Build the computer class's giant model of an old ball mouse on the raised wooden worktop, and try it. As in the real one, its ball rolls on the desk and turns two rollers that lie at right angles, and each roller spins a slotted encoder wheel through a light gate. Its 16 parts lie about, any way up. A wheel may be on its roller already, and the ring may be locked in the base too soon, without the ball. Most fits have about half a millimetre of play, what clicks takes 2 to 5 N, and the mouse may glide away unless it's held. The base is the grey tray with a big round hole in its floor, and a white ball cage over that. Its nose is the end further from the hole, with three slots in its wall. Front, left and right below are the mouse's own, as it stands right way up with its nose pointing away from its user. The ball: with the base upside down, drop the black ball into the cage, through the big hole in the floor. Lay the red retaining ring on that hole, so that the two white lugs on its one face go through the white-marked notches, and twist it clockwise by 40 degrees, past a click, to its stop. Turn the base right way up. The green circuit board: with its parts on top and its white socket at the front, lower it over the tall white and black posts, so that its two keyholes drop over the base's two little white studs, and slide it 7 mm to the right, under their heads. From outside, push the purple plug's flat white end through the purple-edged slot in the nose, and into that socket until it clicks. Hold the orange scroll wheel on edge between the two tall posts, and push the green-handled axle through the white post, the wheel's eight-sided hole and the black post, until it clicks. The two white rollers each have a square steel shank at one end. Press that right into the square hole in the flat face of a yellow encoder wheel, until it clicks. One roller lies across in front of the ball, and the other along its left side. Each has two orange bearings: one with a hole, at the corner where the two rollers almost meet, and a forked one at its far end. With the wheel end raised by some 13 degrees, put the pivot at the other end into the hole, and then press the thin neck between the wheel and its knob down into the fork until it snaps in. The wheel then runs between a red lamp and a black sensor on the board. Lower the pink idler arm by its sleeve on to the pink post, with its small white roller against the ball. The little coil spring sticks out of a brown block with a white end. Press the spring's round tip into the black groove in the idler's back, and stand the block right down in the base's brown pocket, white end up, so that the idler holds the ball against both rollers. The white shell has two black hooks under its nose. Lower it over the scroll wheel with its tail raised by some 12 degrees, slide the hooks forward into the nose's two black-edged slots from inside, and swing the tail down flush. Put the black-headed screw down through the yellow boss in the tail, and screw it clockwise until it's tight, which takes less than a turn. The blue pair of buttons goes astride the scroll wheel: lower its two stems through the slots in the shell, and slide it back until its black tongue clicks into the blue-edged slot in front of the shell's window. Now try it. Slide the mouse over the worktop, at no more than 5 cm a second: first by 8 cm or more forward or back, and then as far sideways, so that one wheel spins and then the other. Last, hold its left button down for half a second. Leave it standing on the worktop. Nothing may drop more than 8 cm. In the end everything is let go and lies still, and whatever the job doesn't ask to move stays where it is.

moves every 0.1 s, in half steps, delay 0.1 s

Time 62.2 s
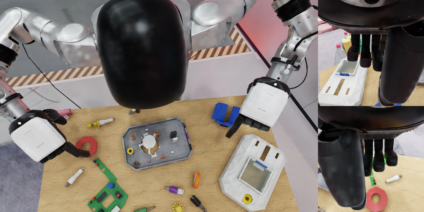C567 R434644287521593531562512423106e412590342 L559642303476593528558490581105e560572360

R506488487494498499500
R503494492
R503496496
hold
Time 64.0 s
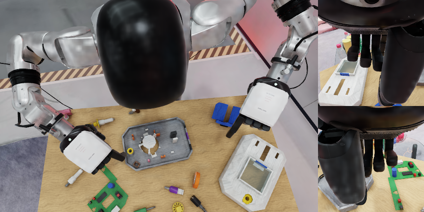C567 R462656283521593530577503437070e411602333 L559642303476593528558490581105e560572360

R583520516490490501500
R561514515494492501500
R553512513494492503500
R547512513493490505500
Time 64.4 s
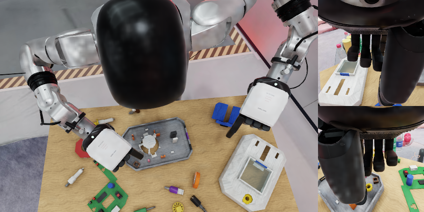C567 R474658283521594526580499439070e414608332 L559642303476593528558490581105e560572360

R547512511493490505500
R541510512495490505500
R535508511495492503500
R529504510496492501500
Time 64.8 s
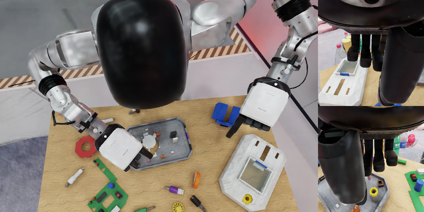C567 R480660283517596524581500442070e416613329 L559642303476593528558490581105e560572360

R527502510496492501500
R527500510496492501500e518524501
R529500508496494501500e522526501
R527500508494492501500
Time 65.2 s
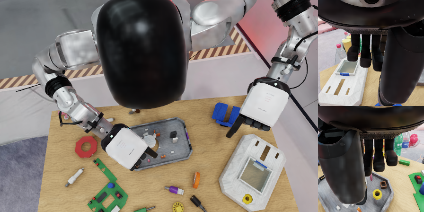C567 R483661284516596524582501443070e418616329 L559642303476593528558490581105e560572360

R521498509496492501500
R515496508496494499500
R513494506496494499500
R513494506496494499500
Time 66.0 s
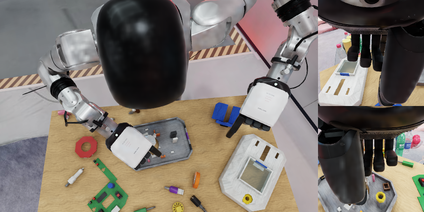C567 R486662285514596522583501445070e420618329 L559642303476593528558490581105e560572360

R504498501
hold
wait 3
R505508507
R508514513
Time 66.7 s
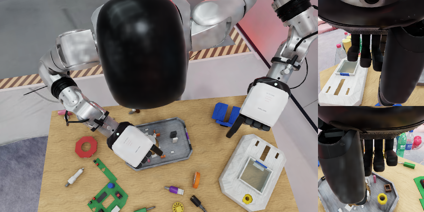C567 R486661285514597522584500445070e420619329 L559642303476593528558490581105e560572360

R508518517
R504518517
R502514512
R503514510500500502494
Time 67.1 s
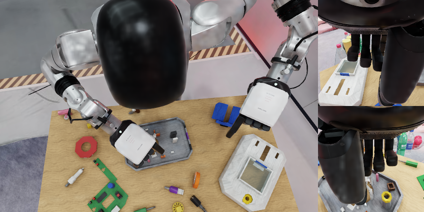C567 R488663287515597521583499445070e422619331 L559642303476593528558490581105e560572360

R504516513502500502494
R504516515
R504518515
R503512510
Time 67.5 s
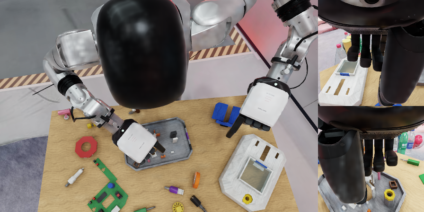C567 R489665288514597521583500445065e423620332 L559642303476593528558490581105e560572360

R501508508
R501504508502498500460
R501504506502498500460
R501504506502498500485e505502509
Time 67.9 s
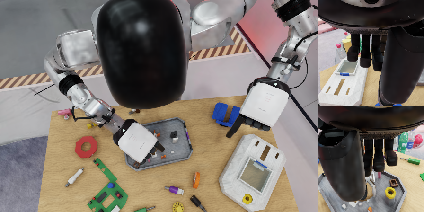C567 R489666288514597521583500445041e423620333 L559642303476593528558490581105e560572360

R499504506502500500485e505502509
R497504506502500502485
R497504506
R497502506
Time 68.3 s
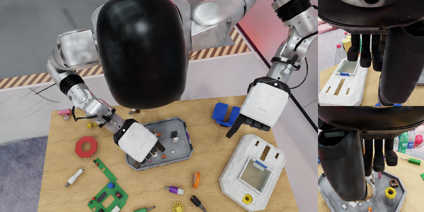C567 R489666288515597521583499445042e424620333 L559642303476593528558490581105e560572360

R497502506
R499502504
hold
R498502502
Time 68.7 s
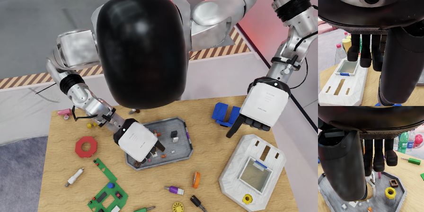C567 R489666289514597521583500444042e424620333 L559642303476593528558490581105e560572360

R498502502
R498502502
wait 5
R500492500512508502490
R500482498524518503490
R502476498532528502490
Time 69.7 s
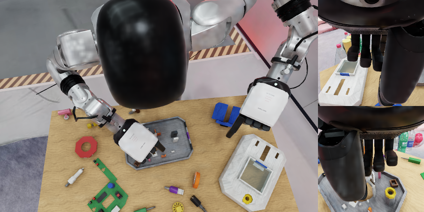C567 R489666289514596524582503443042e425621333 L559642303476593528558490581105e560572360

R502474498536530503490
R503476494536532501490
R501476492535532499490
R501478492535532497490
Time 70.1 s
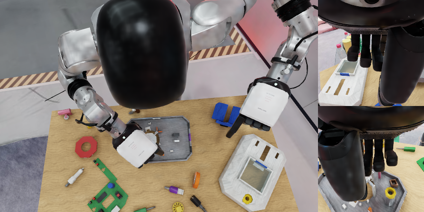C567 R489662289516589542572519433042e431627328 L559642303476593528558490581105e560572360

R501480492533532495490
R501482490533532493490e534518476
R504482488531532492490
R502484486532532490490
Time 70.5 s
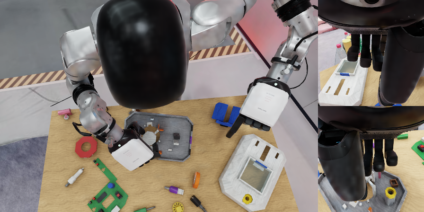C567 R489659290525577558561534428042e436630324 L559642303476593528558490581105e560572360

R502486486530532490490
R502488484530534488490
R504488484530534486490e489496480
R504490484529534484490e480492485
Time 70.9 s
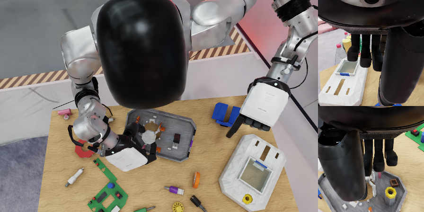C567 R488658290539563568551547428042e439631322 L559642303476593528558490581105e560572360

R504492486529534484490
R506494485527534482490
R502494484527534482490
R502496484525534481490e486494512
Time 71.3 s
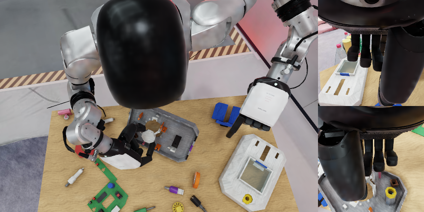C567 R488657291555545571543557430042e436630321 L559642303476593528558490581105e560572360

R502498486525534479490e484492516
R504500488523534477490
R504502486523536477490
R502506486521534477490
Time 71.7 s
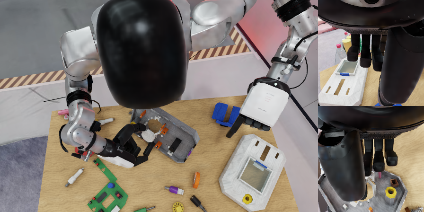C567 R488658292571525566538565435042e435630325 L559642303476593528558490581105e560572360

R500508486521532477490e504498529
R502510488520532474490e504496529
R501512492517532476490
R502510488510524483490
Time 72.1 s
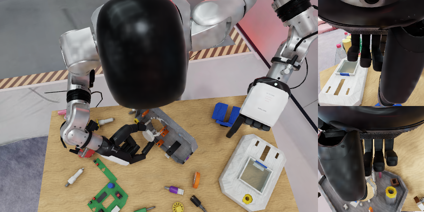C567 R488659293583505555537570439042e436629330 L559642303476593528558490581105e560572360

R502512488508522485490
R501516490510522485490
R501518492510524483490
R499514492507516493490
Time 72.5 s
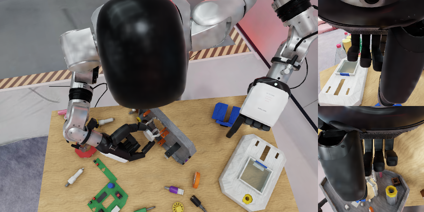C567 R488660293588490546538571441042e439629334 L559642303476593528558490581105e560572360

R499512490502510498490
R499512490499506504490
R499512490499506504490
R499510490499506504490
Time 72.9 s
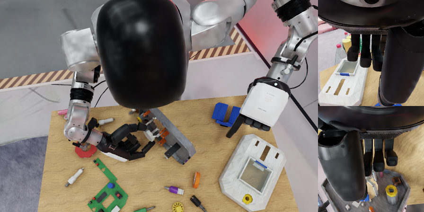C567 R488661293589486543539571441042e440629335 L559642303476593528558490581105e560572360

R499510490499506504490
R499510492499504504490
R499510492
R497508494
R497508492
R497506492
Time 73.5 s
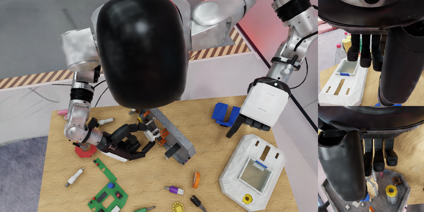C567 R488661293590486542539571441042e440629335 L559642303476593528558490581105e560572360

R497506492
R499506492
R499506494
R497506492
R497506492
R499506492
R499506492
R495506493500508502490 L473516494492502511500
R493506493500512500490 L447530489485504522500
R493504491500512500490 L447534493487504522500
R489504490500510500490 L442532498489506523494
R487504492502512500490 L435526491485506522494
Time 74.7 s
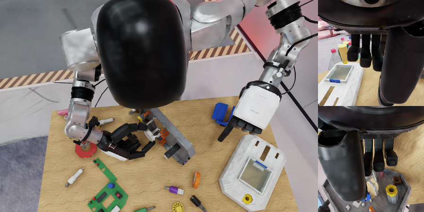C567 R488661293591484539538571441042e441629337 L552645299467592520560504580105e560578360

R487504492502512500490 L435522489485508520500
R489504490500512498490 L429512486484510516488
R489502490500512498490 L422500479480512515488
R489500490500512498490 L421494475476510513500
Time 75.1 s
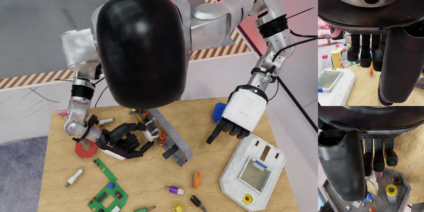C567 R487661293592482534536571440042e441629338 L542648296458590511561519577092e559586362

R491500493500508500490 L425482471475508509485
R493500491 L426472469475506503485
R495500493 L424462463474504500494
R495500493 L445472476482504501500
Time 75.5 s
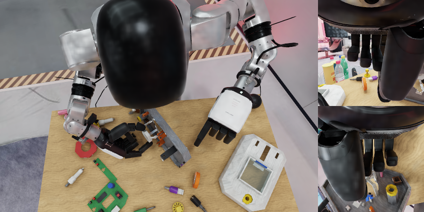C567 R487661293593481531535572440042e441628339 L531645290454589497561533572074e555592365

R495500493 L451466473486500498484
R497500494 L452456469488498496484
R499500496 L441438457484494496493
L454452469488496498500
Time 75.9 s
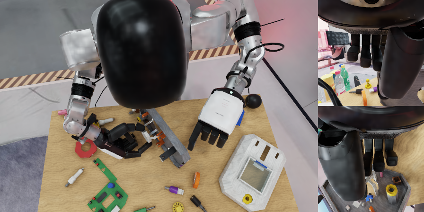C567 R486661293593481530534572439042e441628339 L525639284458590488561538570058e552595366

L454458471506498501500
L454462471522500501500
L457464478520500503500
L464488497526504504500
